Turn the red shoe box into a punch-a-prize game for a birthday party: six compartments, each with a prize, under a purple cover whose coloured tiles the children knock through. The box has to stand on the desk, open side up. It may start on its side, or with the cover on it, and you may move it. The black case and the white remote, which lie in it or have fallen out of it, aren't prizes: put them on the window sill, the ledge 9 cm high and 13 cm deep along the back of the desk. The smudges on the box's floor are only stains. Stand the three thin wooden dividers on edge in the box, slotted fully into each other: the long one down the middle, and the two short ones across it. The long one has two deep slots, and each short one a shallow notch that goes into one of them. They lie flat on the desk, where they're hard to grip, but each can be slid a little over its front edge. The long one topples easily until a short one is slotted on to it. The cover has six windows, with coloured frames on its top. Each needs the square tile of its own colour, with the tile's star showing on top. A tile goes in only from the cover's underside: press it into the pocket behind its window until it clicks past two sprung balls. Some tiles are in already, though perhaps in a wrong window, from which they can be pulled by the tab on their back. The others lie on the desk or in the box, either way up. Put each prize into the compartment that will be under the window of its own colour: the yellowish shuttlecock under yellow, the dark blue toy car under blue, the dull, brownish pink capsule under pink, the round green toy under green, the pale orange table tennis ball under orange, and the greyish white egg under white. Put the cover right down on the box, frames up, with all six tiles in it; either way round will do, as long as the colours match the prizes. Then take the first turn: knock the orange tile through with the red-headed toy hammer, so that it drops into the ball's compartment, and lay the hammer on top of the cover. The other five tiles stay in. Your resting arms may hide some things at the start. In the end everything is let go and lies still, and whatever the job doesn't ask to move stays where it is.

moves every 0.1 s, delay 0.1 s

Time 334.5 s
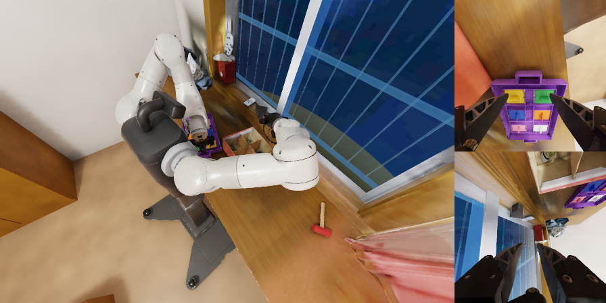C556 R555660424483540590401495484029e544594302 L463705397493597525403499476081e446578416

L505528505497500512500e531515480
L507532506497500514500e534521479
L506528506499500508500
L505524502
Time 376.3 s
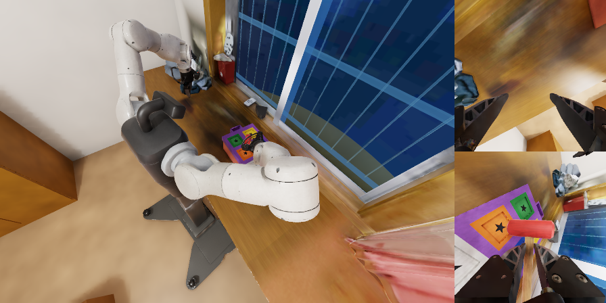C556 R537681386493565575511425566017e533584281 L437675487500600500501500400082e407569426

R503515496
R503515496
R503514497
R502513499
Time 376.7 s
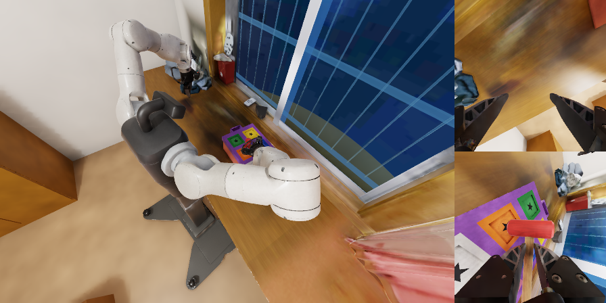C556 R537687384493565575511426566017e536587283 L437675487500600500501500400082e407569426

R502514500
R501515500
R502515500
R501513500
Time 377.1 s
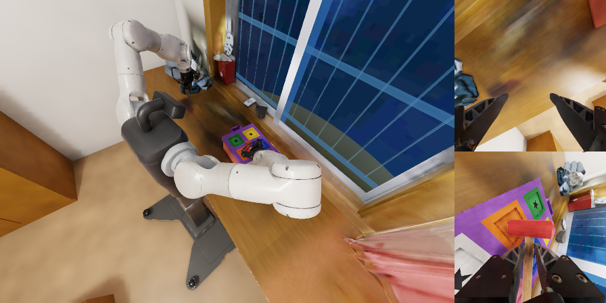C556 R537693384493565575511425566017e539590284 L437675487500600500501500400082e407569426

R502508500
R501503500
R502494501
R502488500
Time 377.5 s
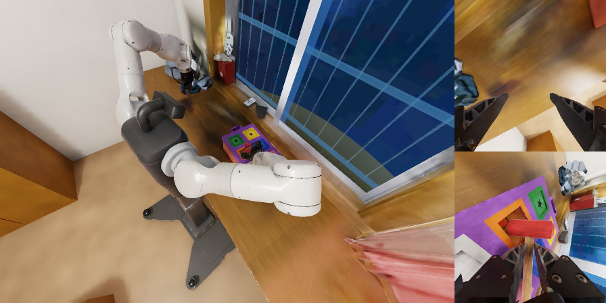C556 R537695384493566575512426566017e540592285 L437675487500600500501500400082e407569426

R501484500
R500484500
R500490501
R500490501
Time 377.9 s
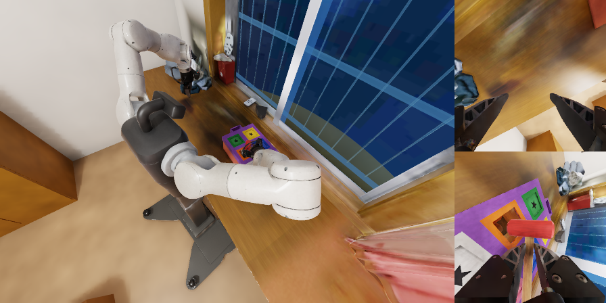C556 R537690384493565575512425566017e537589283 L437675487500600500501500400082e407569426

R500487500
R500484500
R501484500
R501484500
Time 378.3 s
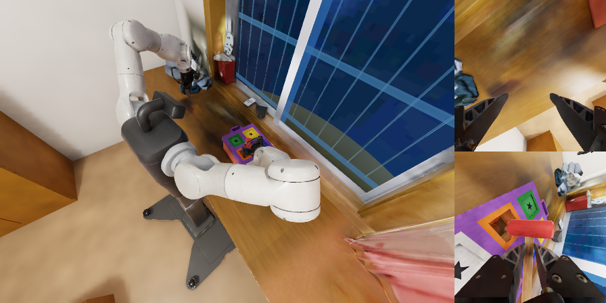C556 R537684384493565575512426566017e535585281 L437675487500600500501500400082e407569426

R501484500
R500491500
R500496500
hold
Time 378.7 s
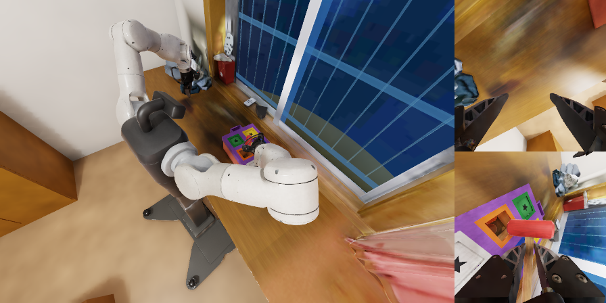C556 R537680384493565576511425565017e532583280 L437675487500600500501500400082e407569426

hold
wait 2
R500502502495504504490
R500504504490508508490
R501503507488510508490
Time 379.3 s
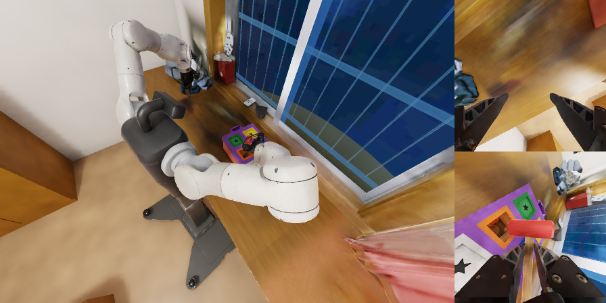C556 R537681384493569572518430569017e532582282 L437675487500600500501500400082e407569426

R501504508488510508490
R500504509488510509490
R501504508487510509490
R501504508487510509490
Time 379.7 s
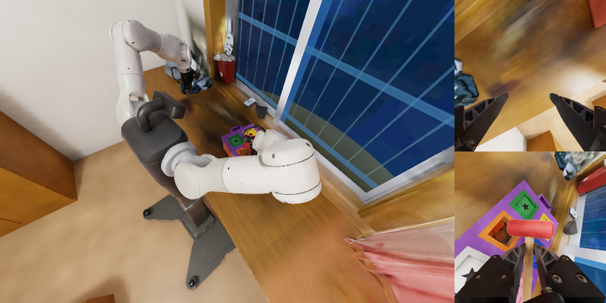C556 R537683386493580559538448576017e533579290 L437675487500600500501500400082e407569426

R502504508488511509490
R502504508488511509490
R502504508488510509490
R502504509487510509490
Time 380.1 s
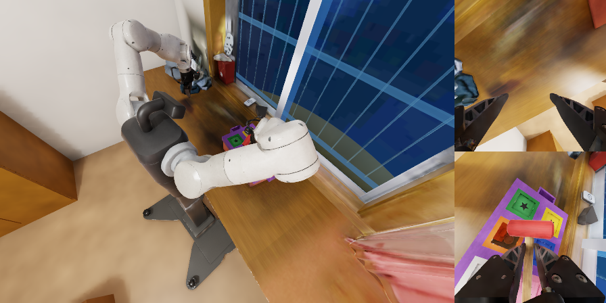C556 R536685389488590542558472576017e534577302 L437675487500600500501500400082e407569426

R502504509487511509490
R502504509488511509490
R501505508488511509490
R502505508487511509490
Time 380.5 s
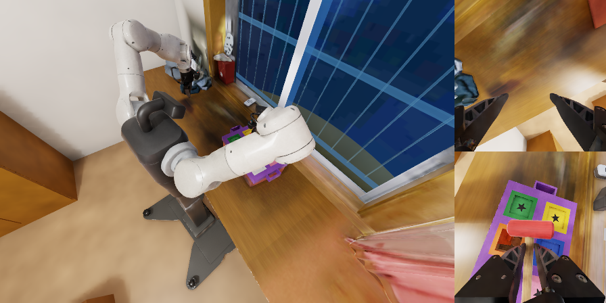C556 R536687391482594529571492570017e534578313 L437675487500600500501500400082e407569426

R502505509487511509490
R502508509488511509490
R502512508489510509490
R502510505493506505490
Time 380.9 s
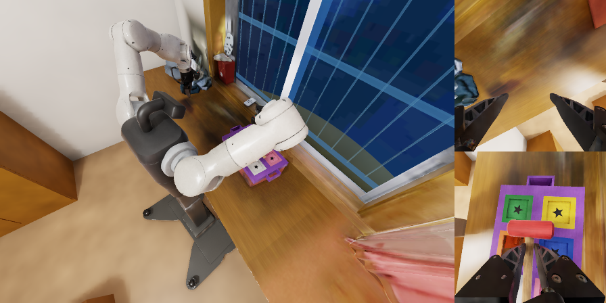C556 R535689394472595515580515557017e535581324 L437675487500600500501500400082e407569426

R502511503497502501490
R501512502
R501515501
R501515501
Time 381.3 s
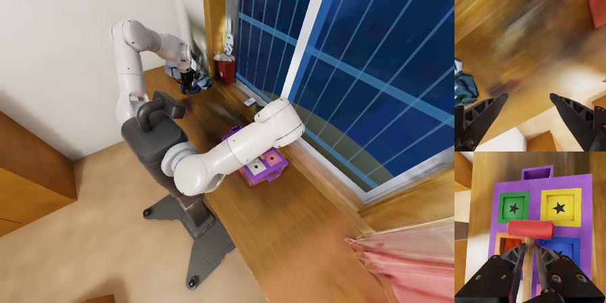C556 R536694394469595511582520554017e536585329 L437675487500600500501500400082e407569426

R501509501
R501503501500501500524
R502501501501501500524
R501501501501500500520
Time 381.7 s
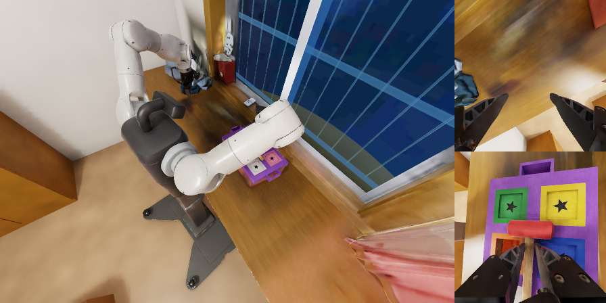C556 R536697394469594511582520553028e536587330 L437675487500600500501500400082e407569426

hold
hold
hold
hold
R500494500500500500540
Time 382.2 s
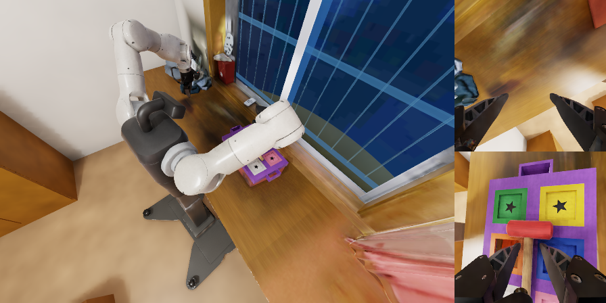C556 R536697395469594512582520554040e537587329 L437675487500600500501500400082e407569426

R501488500500500500540
R501484500500500500530
R501484500500500500510
R501484501
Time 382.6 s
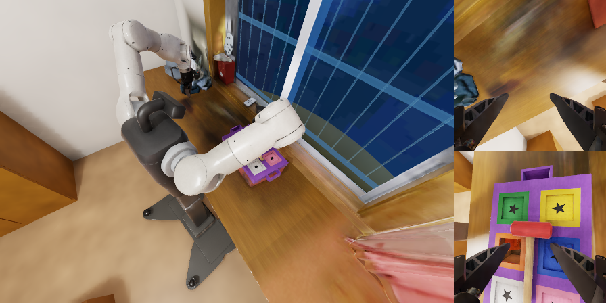C556 R536693394469594511582521554080e536585328 L437675487500600500501500400082e407569426

R501484501
R501490500
R500490500
R500487499
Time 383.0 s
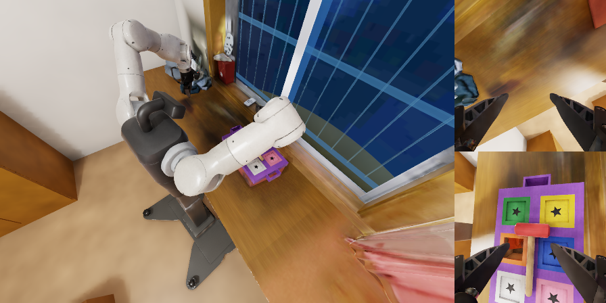C556 R536688394469594511582521554081e535582327 L437675487500600500501500400082e407569426

R501483500
R501484501
R501484501
R501484500
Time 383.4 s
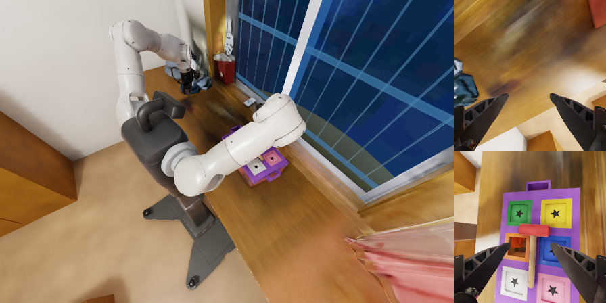C556 R536682394468594511582521554081e533580325 L437675487500600500501500400082e407569426

R501484501
R501484501
R501489501
R502495501
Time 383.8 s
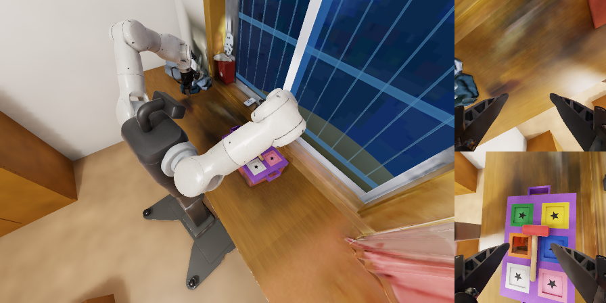C556 R535677394468594511582521554081e532577324 L437675487500600500501500400082e407569426

R502498500
R502498500
R502499500
R501499500
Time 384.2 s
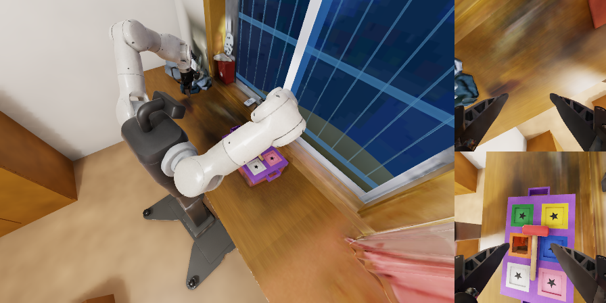C556 R536676394468594511582521554081e532577324 L437675487500600500501500400082e407569426

hold
hold
hold
hold
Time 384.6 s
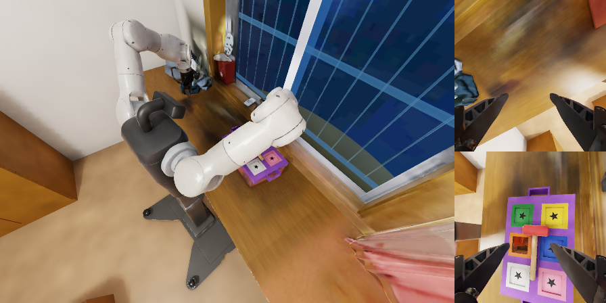C556 R536676394469594511582521554081e532577323 L437675487500600500501500400082e407569426

hold
hold
hold
hold
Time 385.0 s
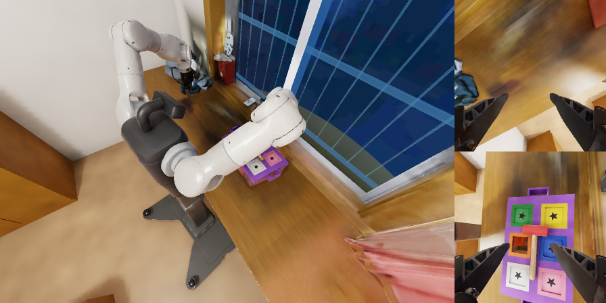C556 R536676395469594512582520554081e532577323 L437675487500600500501500400082e407569426

done
